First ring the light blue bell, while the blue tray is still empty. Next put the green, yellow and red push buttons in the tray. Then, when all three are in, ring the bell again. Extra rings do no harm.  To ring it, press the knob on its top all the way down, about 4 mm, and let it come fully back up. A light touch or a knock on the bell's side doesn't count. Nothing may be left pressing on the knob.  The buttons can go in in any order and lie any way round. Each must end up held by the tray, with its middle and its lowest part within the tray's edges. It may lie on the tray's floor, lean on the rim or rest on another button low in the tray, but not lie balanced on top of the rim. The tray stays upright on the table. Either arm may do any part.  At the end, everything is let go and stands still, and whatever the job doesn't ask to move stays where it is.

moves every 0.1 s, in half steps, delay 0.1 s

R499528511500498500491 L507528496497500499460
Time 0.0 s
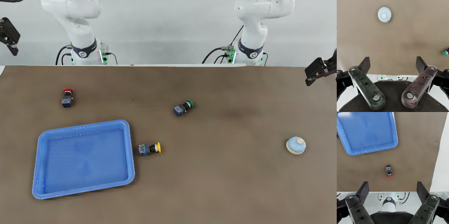C554 R391622383500600508400500499089e397582492 L612645383496598517400497490089e605585490

R501556523498496501491 L516558491496500499460
R501556523498496501492 L516558492496500499460
R501566535496496499500 L522572495495500497460
R500570546494494500500 L525578494493500498460
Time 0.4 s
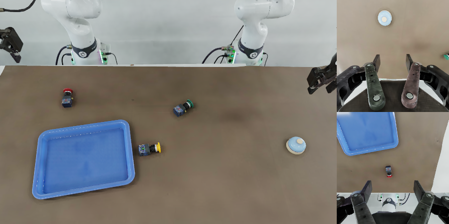C554 R391629383500600509400500498080e398582494 L613651381496599515401497490050e605585490

R500578552492492501500 L529586493491502497460
R500564551494494500500 L527570498493502498471
R500568552493494498500 L530572501492504496487
R500572551491492499500 L531572498492504496495
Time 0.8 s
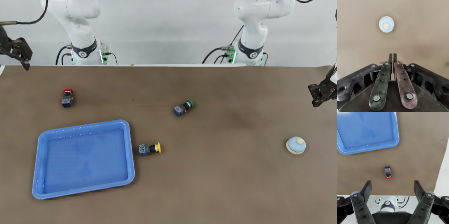C554 R391641388499600509400500496080e399581501 L616665378496599512401497489000e606585490

R500580551491492499500 L532582496491504497500
R502566546491494499500 L529568499494502496500
R503568547493494498500 L530572496494502496500
R503570547491492499500 L531576492492504494500
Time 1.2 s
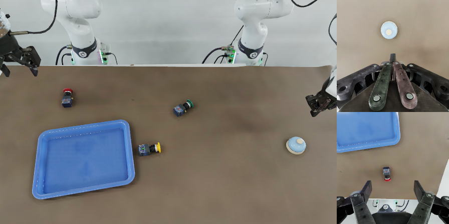C554 R391651392499600508400499494080e399581507 L618675377497600508401497489000e606585490

R504578549491492499500 L534586489492504494500
R502564544491494499500 L531574492494504496500
R502566546493494498500 L531576492494504496500
R502568546491492497500 L534578489494504494500
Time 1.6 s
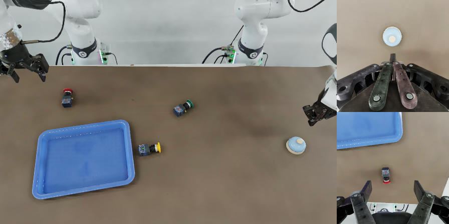C554 R391663397499600507400499492080e400581512 L621686376497600504401498489000e607586488

R501576548491492497500 L535586486492504494500
R501562542491494497500 L530572490494504496500
R504564543491494497500 L523548494497504497500
R504566543491494497500 L518522498
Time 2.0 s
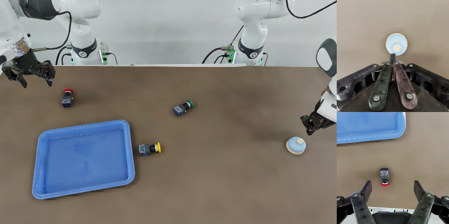C554 R391676402499600505401499489080e400581515 L624699374498600501401499489000e608587484

R504570545491492497500 L514502498
R505560540492494496500 L513496500
R504552539492494496500 L513496500
R504542532491494497500 L513496500
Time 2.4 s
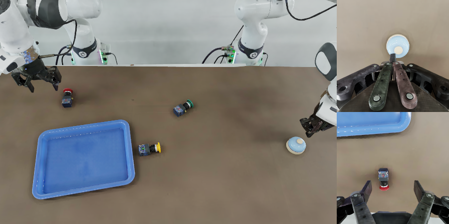C554 R391686406499600505401500487080e400581517 L625700374499600501401499489000e608588483

R505534528491494497500 L511496501
R504528524491496499500 L509496501
R503520522493496498500 L504496501
R502514518493496498500 L501496502
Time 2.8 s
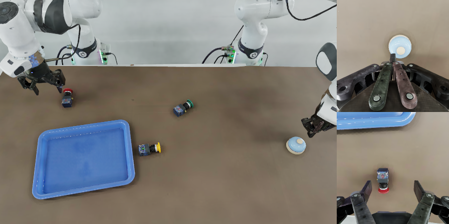C554 R392694410499600504401500485080e400581518 L626700374500600500400500491000e608588483

R501510516493496498500
R502508514493496498500 L498496501
R502508514493498498500 L498496501
R502508514493498498500 L498496501
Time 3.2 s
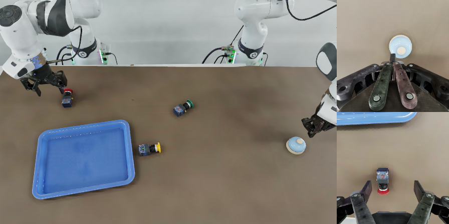C554 R392696411499600504401500485080e400581518 L626700374500600500400500491000e608588483

R502504512493498498500
R501500510493498498500
R500494506493498498500
R500492506493498498500
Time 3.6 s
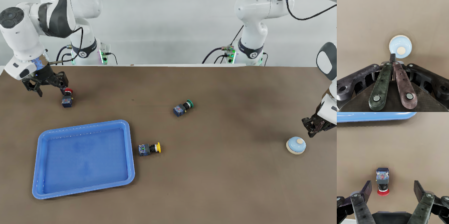C554 R392698412499600504401500484080e400581518 L626699373500600500400500491000e608588483

R501490504493498498500
R502490506493498498500
R500490506493498498500
R502492506
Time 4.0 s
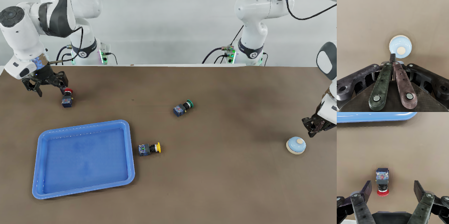C554 R392698412499600502401499484080e400581519 L626699373500600500400500491000e608588484

R502494506
R503498503
hold
R503504497
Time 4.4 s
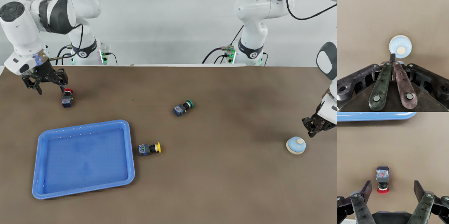C554 R392697413499600500401499483080e400582523 L626699373500600500400500491000e608588484

R501504496
R501504496
R501504496
R501504496
R501504496
R501504496
R501504496
R501504496
R501504496
R501502496
R501500496
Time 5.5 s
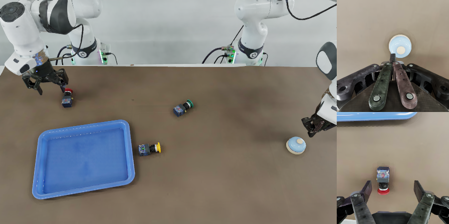C554 R392697413500600500401500483080e400582523 L626699374500600500400500491000e608588484

R499498496
R499496496
R499496498
hold
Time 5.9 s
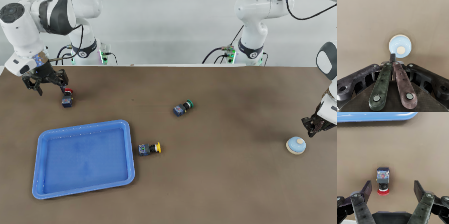C554 R392697413500600500401500483080e400582522 L626699374500600500400500491000e608588484

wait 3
L497504499
L493510498
L491512497
L488514496
L489518493
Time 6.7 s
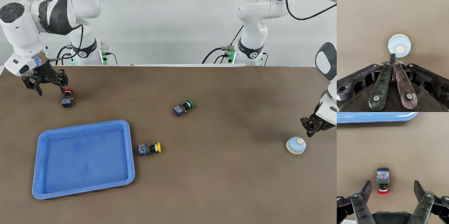C554 R392697412500600500401500483080e400582522 L625700374500600501400500491000e608588484

L491518490
L492520488
L491522484
L490522482
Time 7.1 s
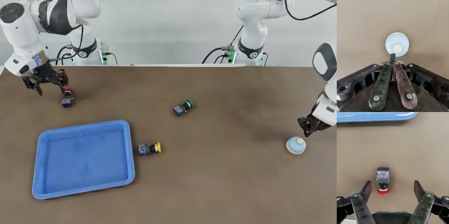C554 R392697413500600500401500483080e400582522 L624701375500600502400500492000e608588484

L492524482
L491528480
L493528479
L495532478
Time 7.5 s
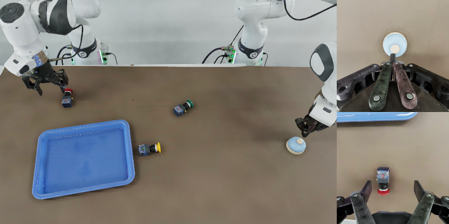C554 R392697413500600500401500483080e400582522 L622702375499600502400500492000e608588483

L497534478
L499532479
L499534479
L500534481
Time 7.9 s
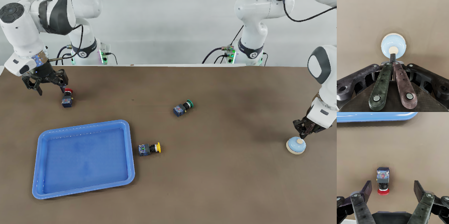C554 R392697413500600500401500483080e400582522 L621705375499600502400500492000e608588482

L500532481
L502532480
L502534480
L502532480
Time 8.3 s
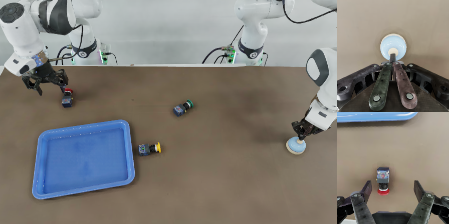C554 R392697413500600500401500483080e400582522 L621707375499600502400499492000e608589481

L502532480
L502534480
L502532480
L502534480
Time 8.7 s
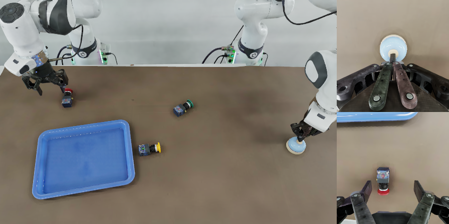C554 R392697413500600500401500483080e400582522 L621709375499600501400499492000e608589480

L503536482
L503540482
L503546482
L500500500500500500500
